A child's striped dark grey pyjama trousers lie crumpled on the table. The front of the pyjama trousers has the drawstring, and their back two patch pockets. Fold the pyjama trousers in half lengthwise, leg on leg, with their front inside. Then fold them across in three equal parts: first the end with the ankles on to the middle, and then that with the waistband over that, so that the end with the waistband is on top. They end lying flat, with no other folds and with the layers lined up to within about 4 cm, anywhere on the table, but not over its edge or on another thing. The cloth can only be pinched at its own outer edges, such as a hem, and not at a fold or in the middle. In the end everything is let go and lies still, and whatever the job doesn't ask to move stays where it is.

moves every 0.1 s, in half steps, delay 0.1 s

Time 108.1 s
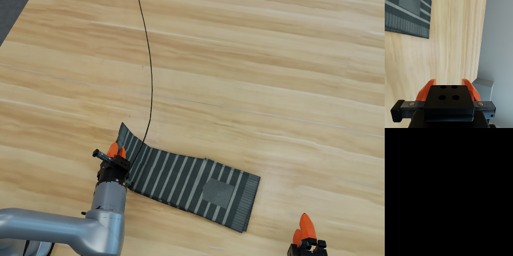C567 R560691274513553584491585448045 L455693319494547588431434530012

L519498493501502504490
L523498490503502506490
L528498487503502506490
L528500487503502508490
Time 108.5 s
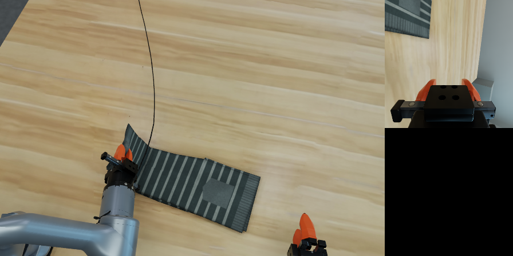C567 R560691274513553584491585448045 L460692317493545589434431530012

L529500489503502508490
L529498489503504506490
L526498487503504506490
L519500491
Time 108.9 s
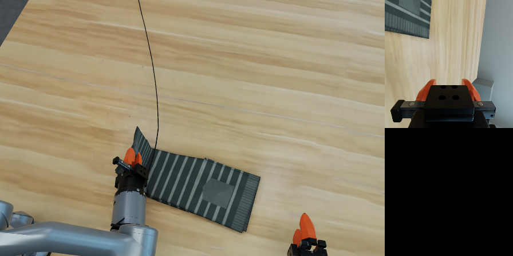C567 R560691274513553584491585448045 L465692315493543590437428529012

L521502492501502504490
L523504490503502506490
L527506489503502508490
L529506489503504508490
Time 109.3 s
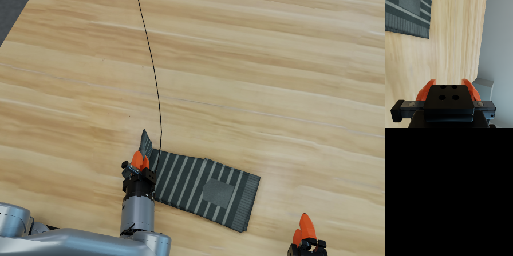C567 R560691274513553584491585448045 L470692313493541591441425529012

L527506489503504508490
L526506487503504508490
L528506487503502508490
L519504491
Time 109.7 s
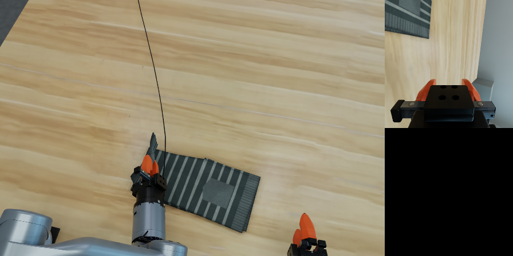C567 R560691274513553584491585448045 L475693311493538592446421529012

L517508493502502502490
L519512493502504502490
L523516490503504504490
L525516490501504504490
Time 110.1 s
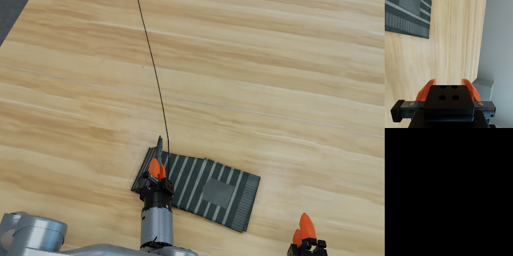C567 R560691274513553584491585448045 L479695310493537593448420528012

L525516490501504504490
L523516490503504504490
L521516490
L515512491
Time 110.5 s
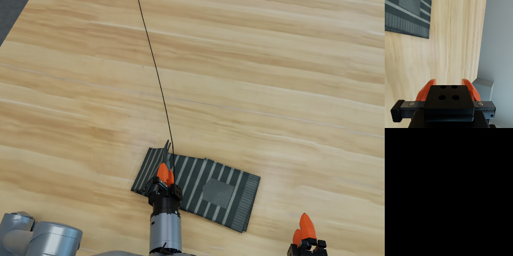C567 R560691274513553584491585448045 L484698308495536593451418529012

L511512494500500502490
L510516496
L508518497503500504490
L508516497
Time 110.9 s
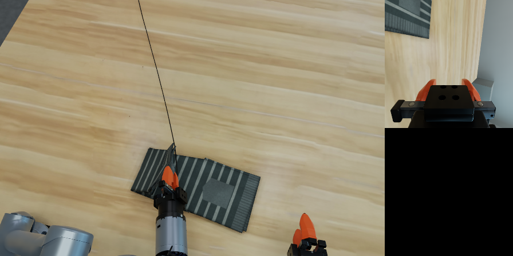C567 R560691274513553584491585448045 L486701307495535594452417528012

L508514497
L506512497
L506510497
L506510497500502502490
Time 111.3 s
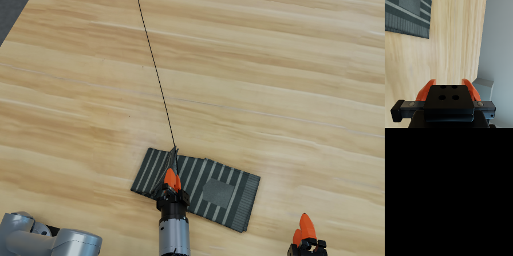C567 R560691274513553584491585448045 L487703306494534594453416527012

L506510497
L504508497
L504508497
L506508497
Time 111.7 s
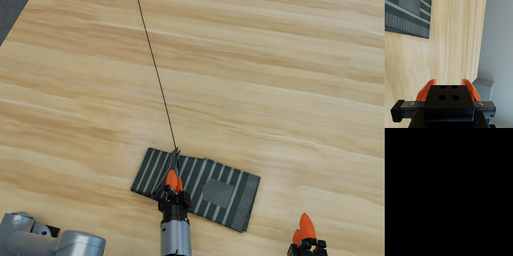C567 R560691274513553584491585448045 L488705306495534594454416528012

L506510497
L506510497502500502490
L504508497
L504508497
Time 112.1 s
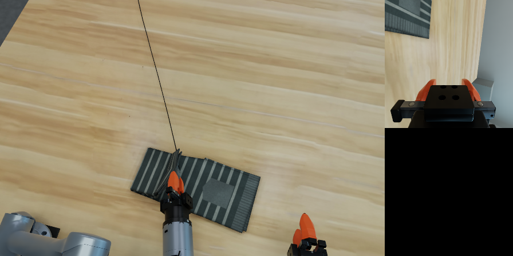C567 R560691274513553584491585448045 L489707305494533594454415527012

L504508499
L504508499
L504504499
hold
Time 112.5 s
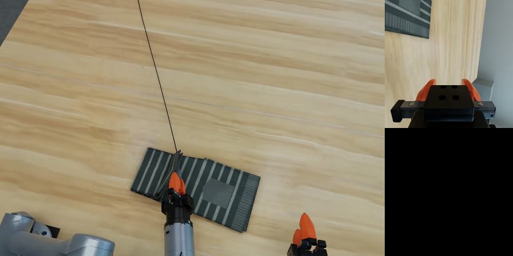C567 R560691274513553584491585448045 L490708305494533594455415527012

hold
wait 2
L504510497
L508518497
L510522496498500498490
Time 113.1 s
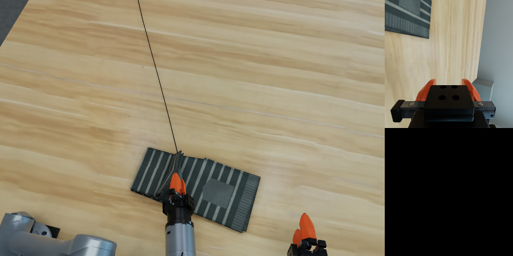C567 R560691274513553584491585448045 L490709305494533594455415527012

L509520494
L507516495
L508516497
L506516497500500498490
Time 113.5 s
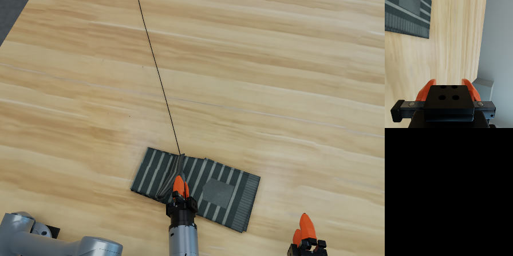C567 R560691274513553584491585448045 L492713304495533594454415527012

L504512497
L506510497497500494490
L508510497495500493490
L506506497495500493490
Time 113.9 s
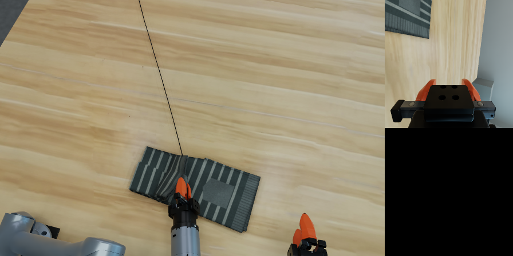C567 R560691274513553584491585448045 L494716303496535594452417529012

L504506497495498493490
L504506497495498493490
L506508497495500493490
L502506500
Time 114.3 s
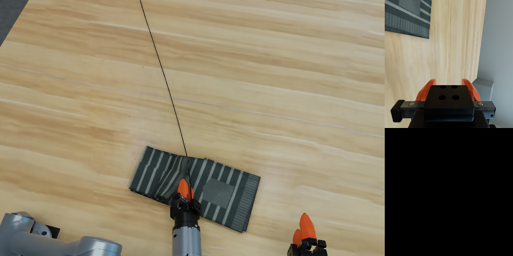C567 R560691274513553584491585448045 L495717303498538593447421531012

L502506500497500494490
L504508497495498493490
L504510497495498493490
L504510499494500491490
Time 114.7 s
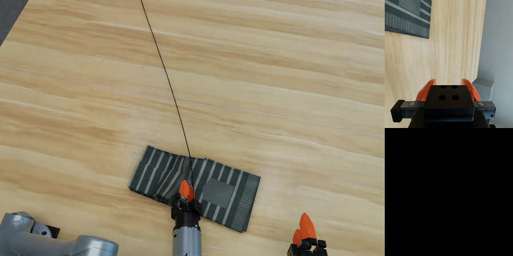C567 R560691274513553584491585448045 L496718302500540592444424533012

L504508499494500491490
L502506500495498493490
hold
hold
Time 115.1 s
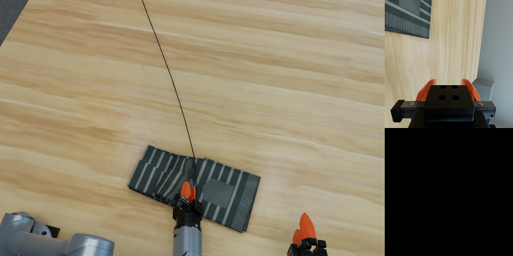C567 R560691274513553584491585448045 L497719302502543590440428535012

hold
hold
L500500500500500500514
L500500500500500500510
